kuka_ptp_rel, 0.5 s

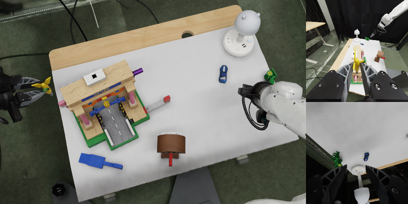R joints -14 -4 -27 -98 -63 -11 23, 386 -463 172, 46 -10 -88, 38 92 9, 49. L joints 40 -30 -42 -87 -38 20 -66, 467 157 396, 17 -81 -56, -98 -20 -1, 15. Camera 83 -37 1230, 31 -8 -95, -26 -96 0

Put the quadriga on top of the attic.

R: PTP_REL {A1 -5.96, A2 -2.51, A3 -4.61, A4 7.80, A5 -7.29, A6 15.55, A7 -7.41}
R: GRIP(50.2)
L: GRIP(0.0)
